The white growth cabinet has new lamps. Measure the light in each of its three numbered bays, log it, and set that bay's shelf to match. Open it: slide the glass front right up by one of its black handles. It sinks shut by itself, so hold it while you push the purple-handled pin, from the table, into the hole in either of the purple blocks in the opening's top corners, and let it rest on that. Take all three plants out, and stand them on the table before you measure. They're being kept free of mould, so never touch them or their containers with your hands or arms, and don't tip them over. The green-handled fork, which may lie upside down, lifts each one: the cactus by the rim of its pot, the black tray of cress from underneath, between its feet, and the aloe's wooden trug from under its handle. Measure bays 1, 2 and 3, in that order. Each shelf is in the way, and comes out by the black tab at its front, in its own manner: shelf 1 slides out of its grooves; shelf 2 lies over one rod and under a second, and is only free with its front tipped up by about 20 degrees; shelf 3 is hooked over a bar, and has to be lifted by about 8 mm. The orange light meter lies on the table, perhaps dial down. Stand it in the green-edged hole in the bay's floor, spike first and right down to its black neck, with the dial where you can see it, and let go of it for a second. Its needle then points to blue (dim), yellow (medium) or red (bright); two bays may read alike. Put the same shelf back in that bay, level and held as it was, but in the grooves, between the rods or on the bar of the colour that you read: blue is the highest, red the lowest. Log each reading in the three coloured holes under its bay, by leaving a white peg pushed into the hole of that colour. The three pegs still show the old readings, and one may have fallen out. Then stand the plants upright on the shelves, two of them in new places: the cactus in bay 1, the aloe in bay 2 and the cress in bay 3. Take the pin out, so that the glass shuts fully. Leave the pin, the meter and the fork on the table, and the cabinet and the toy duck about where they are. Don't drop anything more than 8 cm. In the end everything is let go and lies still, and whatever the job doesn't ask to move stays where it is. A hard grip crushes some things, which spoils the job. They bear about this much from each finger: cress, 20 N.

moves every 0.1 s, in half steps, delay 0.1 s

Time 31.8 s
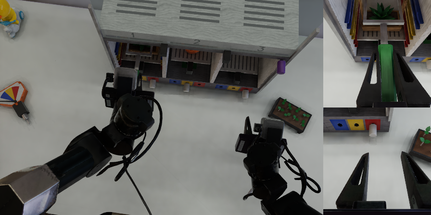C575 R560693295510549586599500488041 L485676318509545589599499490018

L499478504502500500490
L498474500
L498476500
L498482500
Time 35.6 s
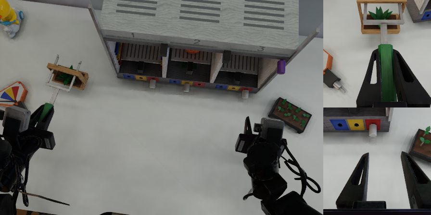C575 R560693295510549586599500488041 L432682300525544586596501472018

L469522577
L477522576496502499490
L493520564496506499490
L498516553
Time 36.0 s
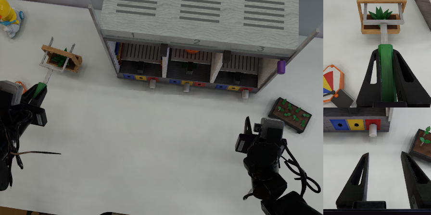C575 R560693295510549586599500488041 L426685314527545585595501470018

L500520538
L498522531
L502540514
L503554504496500499490
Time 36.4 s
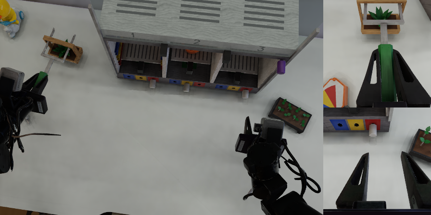C575 R560693295510549586599500488041 L425687321527544585595501469018

L503552495494500499490
L503538495494500499490
L502524498
L500522498
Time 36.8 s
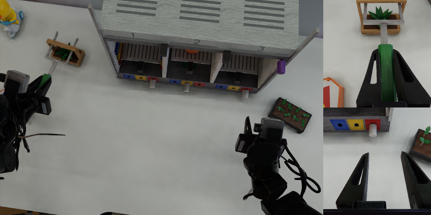C575 R560693295510549586599500488041 L425694321528545585595501469018

L502518498
L501514496
L501510496
L501510496
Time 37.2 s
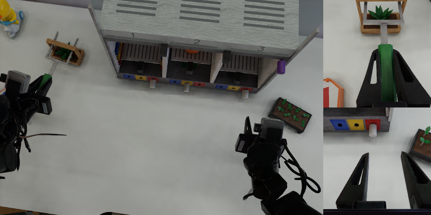C575 R560693295510549586599500488041 L425695322527545585595501469018

L501510496
L501510496
L502508498
L502506498
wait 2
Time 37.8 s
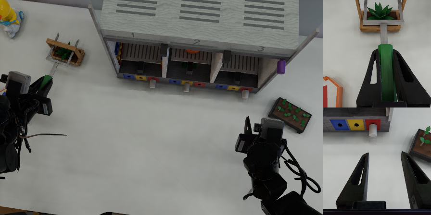C575 R560693295510549586599500488041 L425696321528546585595500469018

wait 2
L488498488502498500490
L478496477
L474496459
L479494451
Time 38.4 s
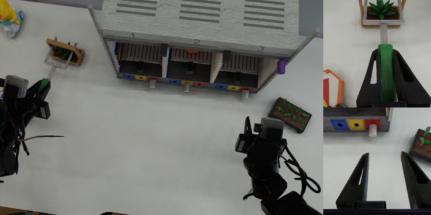C575 R560693295510549586599500488041 L423696318528546585595500469018

L480496444
L480496446
L485494450
L491494451
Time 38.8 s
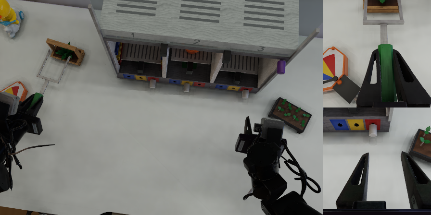C575 R560693295510549586599500488041 L420696308527546585595500469018

L526490460504502501490
L558486469
L594480468504506501490
L612474463506506501490
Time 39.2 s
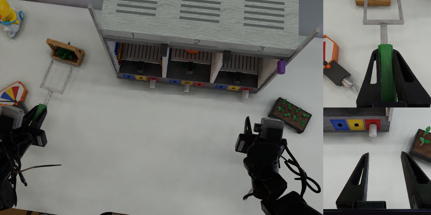C575 R560693295510549586599500488041 L426696301526546585596499471018

L629468459506506501490
L639466457506506501490
L647470458504504499490
L654468459504500499490
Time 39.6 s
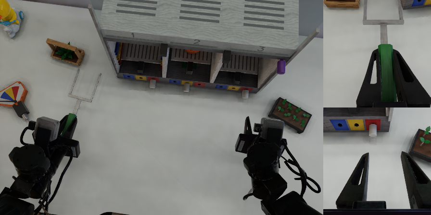C575 R560693295510549586599500488041 L447692294522546586597500475018

L662470460502500500490
L666472461502500502490
L663476466500500502490
L650482472500496502490
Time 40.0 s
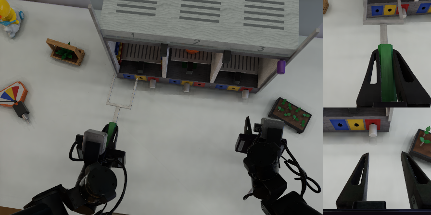C575 R560693295510549586599500488041 L474686288518544588598498481018

L646484478501496504490
L645484481499496504490
L628488487499494504490
L612490492501494504490
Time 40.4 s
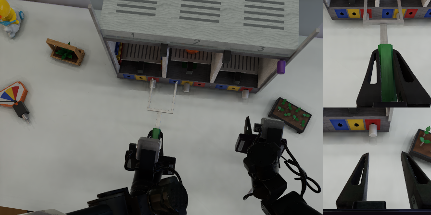C575 R560693295510549586599500488041 L500682284513545589599497487018

L574498520499494506490
L545504544499496506490
L518502570
L510498583
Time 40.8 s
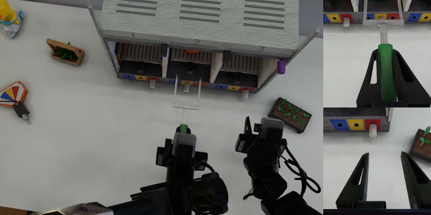C575 R560693295510549586599500488041 L513682288509546589599501489018

L507496564
L506498540502498498490
L506498515
L503498506
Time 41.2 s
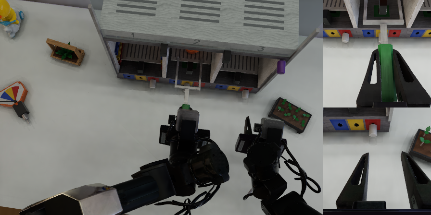C575 R560693295510549586599500488041 L514682298509545589600501490018

L501496504
L501496504
L500496502
L500496502
L500496502
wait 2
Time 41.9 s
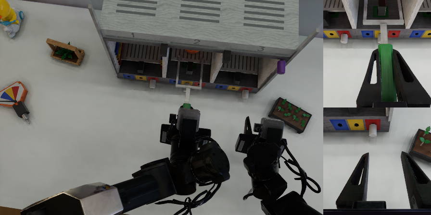C575 R560693295510549586599500488041 L515681299509545589599500490018

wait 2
L500500516
L501500532
L502500554
L506502566502498498490
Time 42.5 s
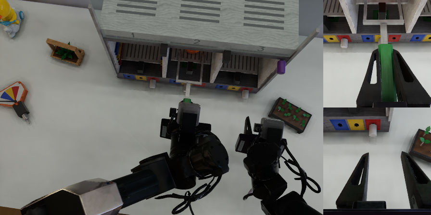C575 R560693295510549586599500488041 L515681303509545589599501489018

L506502570
L508504566
L507502546
L506500529500500498490
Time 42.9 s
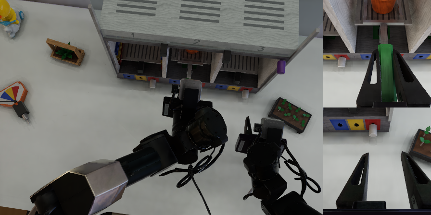C575 R560693295510549586599500488041 L516681315509544589600500490018

L504488512
L500472502
L500460500
L500450500
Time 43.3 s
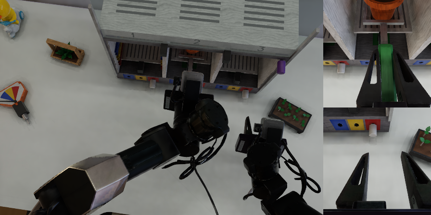C575 R560693295510549586599500488041 L517679318509545589599501490018

L500458500
L500472500
L500484500
L498488500
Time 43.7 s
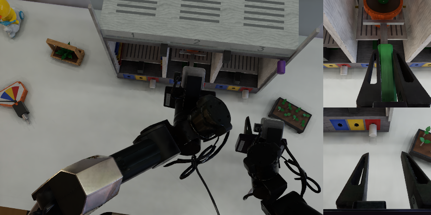C575 R560693295510549586599500488041 L517674318510545589599500489018

L498492500
L498492500
L500492500
L500492500
L500494500
L500494500
hold
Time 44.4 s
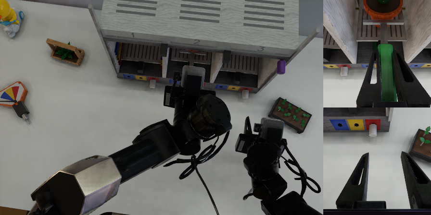C575 R560693295510549586599500488041 L517673318510545589599500489018

hold
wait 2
L502502484500502502490
L502504469
L500502445
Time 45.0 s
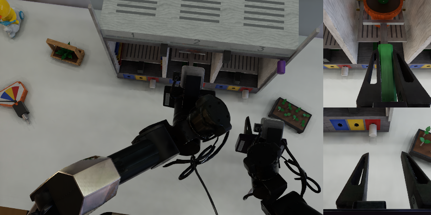C575 R560693295510549586599500488041 L516672317510544589599500489018

L500502429
L495498408498504502490
L490496392
L486496389
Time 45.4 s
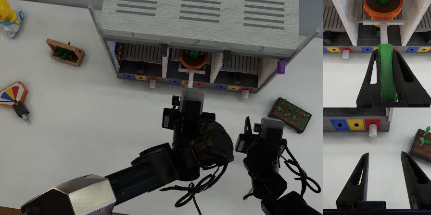C575 R560693295510549586599500488041 L516672303509544589599500490018

L482498393
L466506422500498502490
L454512446501494504490
L426522479501486506490
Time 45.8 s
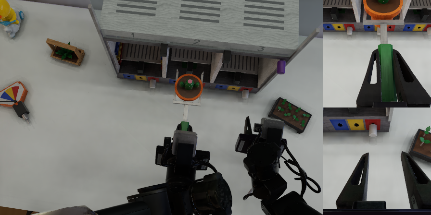C575 R560693295510549586599500488041 L511672285509544589600499490018

L408528495499482506490
L393534504499478504490
L384536507501476504490
L380540508501476504490
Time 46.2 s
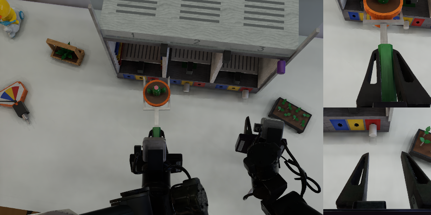C575 R560693295510549586599500488041 L494678284497545589600499504018

L380540508501476504490
L381542513499476504490
L384546519499476504490
L393548528498476502490
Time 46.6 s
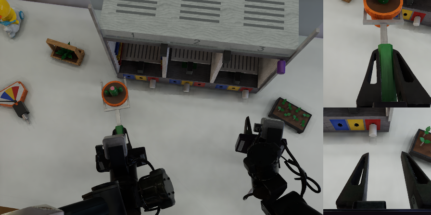C575 R560693295510549586599500488041 L473685286482545588598500520018

L400548535496478503490
L431542540498484502490
L456538543498490502490
L481536533
